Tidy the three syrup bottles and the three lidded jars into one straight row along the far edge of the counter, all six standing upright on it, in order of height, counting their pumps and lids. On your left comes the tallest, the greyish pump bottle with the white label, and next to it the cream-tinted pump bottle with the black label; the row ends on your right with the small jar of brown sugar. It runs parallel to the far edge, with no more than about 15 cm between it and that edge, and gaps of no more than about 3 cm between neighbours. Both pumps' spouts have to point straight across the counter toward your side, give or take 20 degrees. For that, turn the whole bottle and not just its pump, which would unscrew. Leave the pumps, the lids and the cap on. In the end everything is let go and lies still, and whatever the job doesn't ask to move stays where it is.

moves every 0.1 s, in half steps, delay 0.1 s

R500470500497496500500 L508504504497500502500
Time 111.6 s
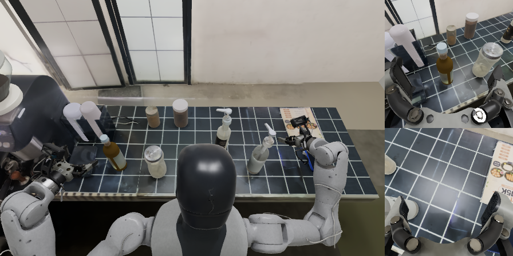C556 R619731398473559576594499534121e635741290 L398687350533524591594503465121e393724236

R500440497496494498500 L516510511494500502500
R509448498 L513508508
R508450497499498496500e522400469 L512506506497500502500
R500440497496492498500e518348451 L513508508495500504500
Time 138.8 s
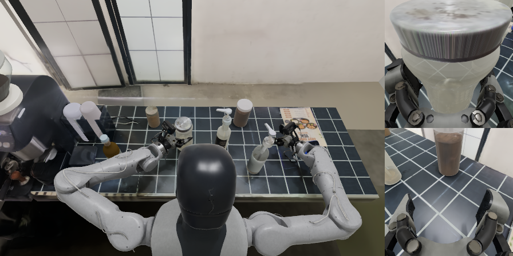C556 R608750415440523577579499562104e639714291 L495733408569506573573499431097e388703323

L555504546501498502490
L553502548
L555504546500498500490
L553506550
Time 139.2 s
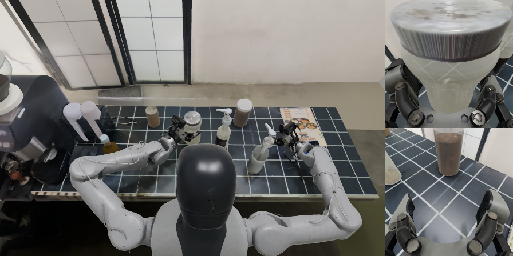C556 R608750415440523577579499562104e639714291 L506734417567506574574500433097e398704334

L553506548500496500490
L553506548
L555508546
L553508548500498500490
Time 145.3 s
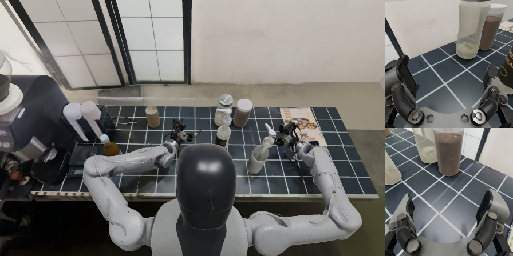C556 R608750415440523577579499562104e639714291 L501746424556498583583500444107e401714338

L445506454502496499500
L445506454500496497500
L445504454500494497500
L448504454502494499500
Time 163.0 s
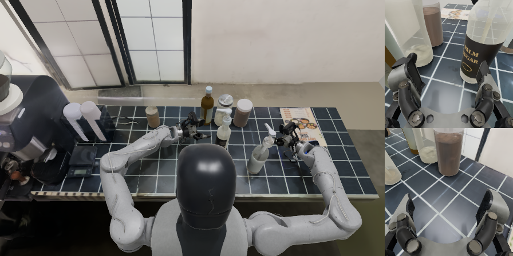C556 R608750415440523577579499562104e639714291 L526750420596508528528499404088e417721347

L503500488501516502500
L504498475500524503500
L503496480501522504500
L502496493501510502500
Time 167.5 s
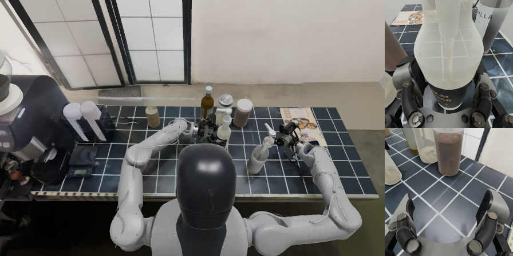C556 R608750415440523577579499562104e639714291 L549749408599513495495500400077e441717354

L498500501500500500489
L500488500
L500476500
L501458502
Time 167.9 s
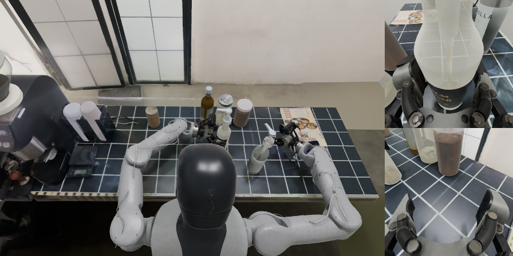C556 R608750415440523577579499562104e639714291 L549748408599514495495500400077e441716354

L502444503
L501458502
L501476502
L501486502
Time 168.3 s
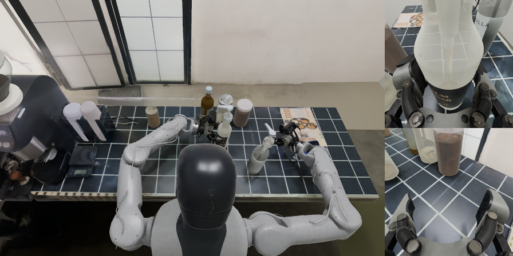C556 R608750415440523577579499562104e639714291 L548743408599515495495500400077e439713354

L503486500
L501486502
L501486502
L501488502
L501492502
L500496500
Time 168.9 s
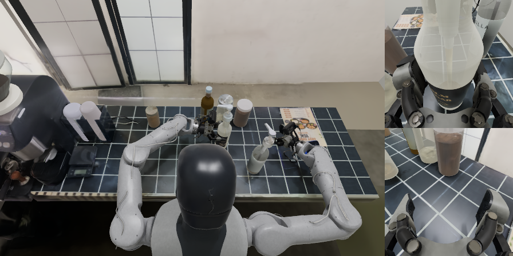C556 R608750415440523577579499562104e639714291 L549742408599514495495500400077e439713354

hold
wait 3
L496472491
L488444481500502500490
L481414472500506500490
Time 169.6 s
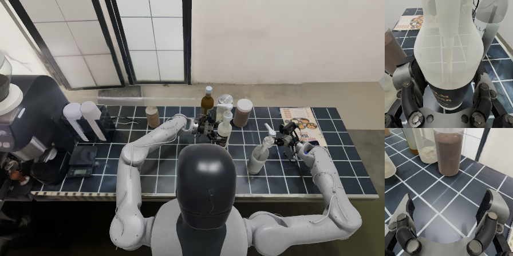C556 R608750415440523577579499562104e639714291 L548738407599513495495499400077e437710354

L476402465501506502490
L477394462503506500490
L477392462
L477394462503504500490
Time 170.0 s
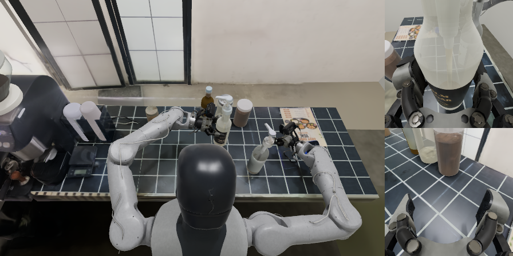C556 R608750415440523577579499562104e639714291 L544718400599513491491499400077e429698351

L477394462e464454475
L476394465e465458474
L478390464
L479392466502496499490
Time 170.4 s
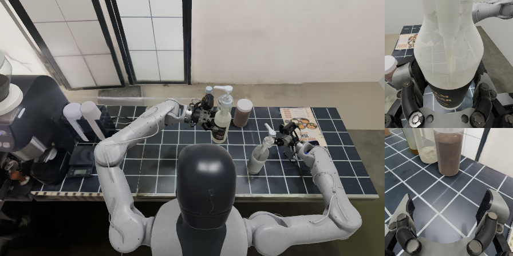C556 R608750415440523577579499562104e639714291 L539696393599513490490499401077e421687345

L480394467503492500490
L483398470501482502490
L486402475501474502490e460468457
L494432482501470502490e462480463
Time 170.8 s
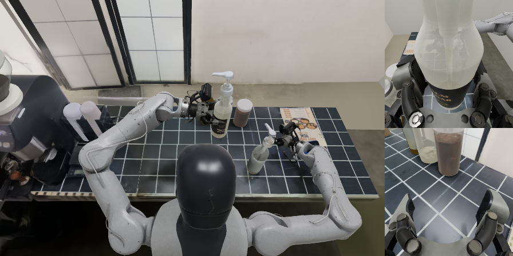C556 R608750415440523577579499562104e639714291 L536674387599513501501499400077e415677337

L502452489502466499490
L508482497503464500490
L510492503503466500490
L508510511500464503490
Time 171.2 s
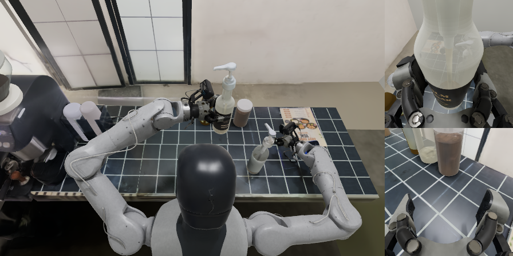C556 R608750415440523577579499562104e639714291 L536665386595512527527499404077e410672330

L509518516501462502490
L510526517501464502490
L512532519500466503490
L509538526501464504490
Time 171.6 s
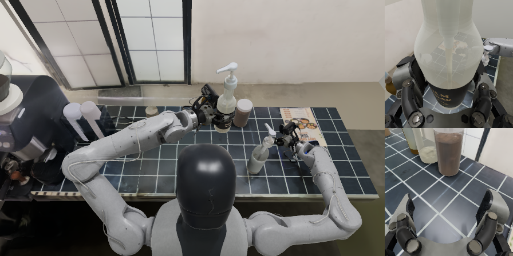C556 R608750415440523577579499562104e639714291 L538668390584513553554499416077e412668327

L509542528502464503490
L507550532501464502490
L503554538500464503490
L498560541500468503490
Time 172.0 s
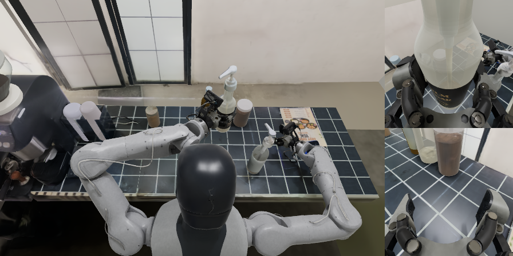C556 R608750415440523577579499562104e639714291 L538676397565513575576499434077e419665329

L495560544501470502490
L488560547500474503490
L485558546500480503490
L476552551500482500490
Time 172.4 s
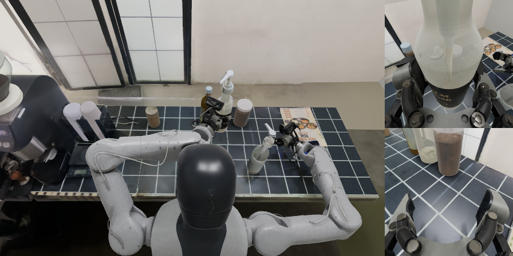C556 R608750415440523577579499562104e639714291 L536687405548513587587500452077e427667335

L473554550500484500490
L470554550500486500490e516504508
L469552548500488503490e516496501
L464544549504488505490
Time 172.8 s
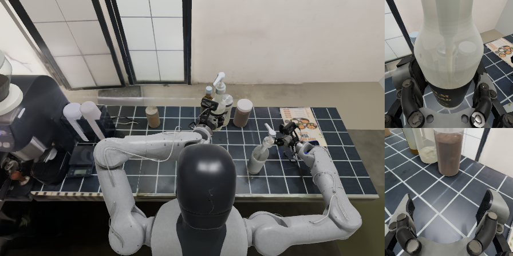C556 R608750415440523577579499562104e639714291 L531698414539514591592499461077e430671339

L463542550503490500490
L462550549500492500490e502508506
L460546550501494502490e504502502
L459540548502494503490
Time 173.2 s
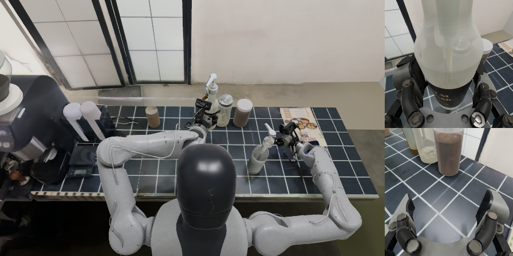C556 R608750415440523577579499562104e639714291 L524707423533514593594499467077e431673341

L459540548502494503490
L457544550501494502490
L457544550501494502490
L457544550501492502490e506512508
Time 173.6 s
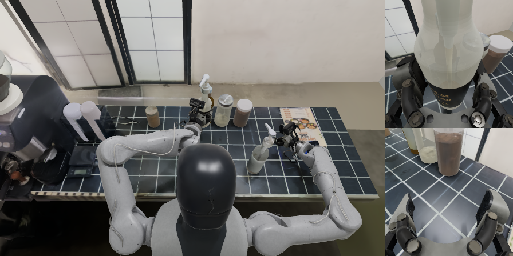C556 R608750415440523577579499562104e639714291 L517716432530514594595499470077e430676343

L457544550501492502490e510512510
L459544548502492503490
L459544548502490503490
L463548548501488502490
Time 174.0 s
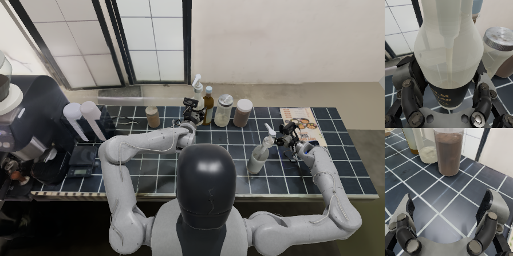C556 R608750415440523577579499562104e639714291 L509724441524514596597499476077e432680345

L469546548501486502490
L472550549500478503490
L474552549501474502490
L493532528501486502490
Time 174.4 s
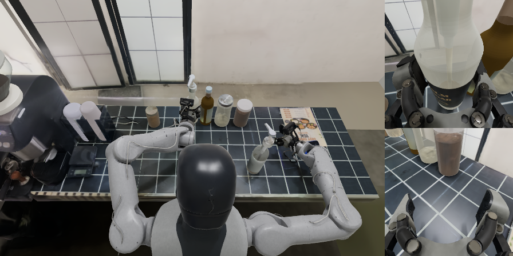C556 R608750415440523577579499562104e639714291 L502733451510514599599500490077e436687349

L497532520501486502490e543520510
L496532525503480500490e556526511
L498538524501480504490
L498522514501490504490
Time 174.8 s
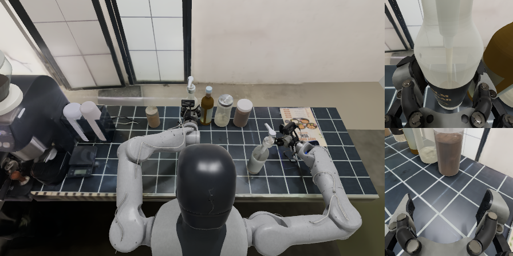C556 R608750415440523577579499562104e639714291 L500740456497514599600499504077e444693352

L500516510501494502490
L499518508503494500490
L502522506e530506500
L502518503501498502490e530496497
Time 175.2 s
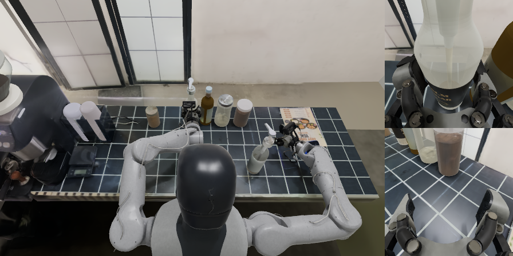C556 R608750415440523577579499562104e639714291 L500745457491514599600499509077e449698353

L499504506504498505490
L498502507
L498508507502498503490
L499512506e526502498
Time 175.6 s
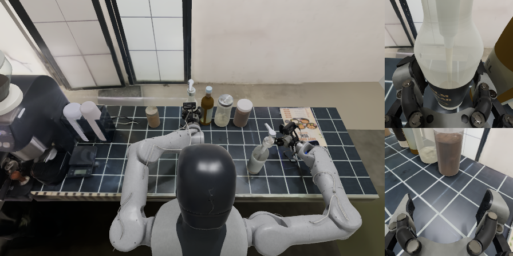C556 R608750415440523577579499562104e639714291 L501747458489514598599499511077e453698353

L501510504502498503490e528498497
L498504504
L497504502
L497504502
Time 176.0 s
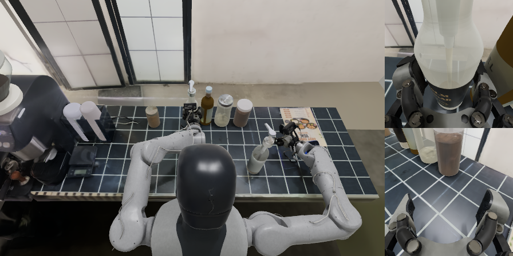C556 R608750415440523577579499562104e639714291 L501749458488513598599499512077e456698352

L497504502
L497504502
L498504501
L498504501
hold
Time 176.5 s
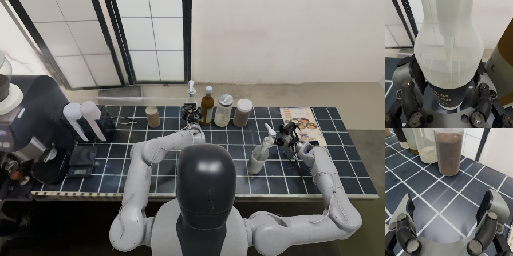C556 R608750415440523577579499562104e639714291 L501749458488513598599500512077e456698353

hold
hold
hold
L500502500500498500514
L500502500500498500511
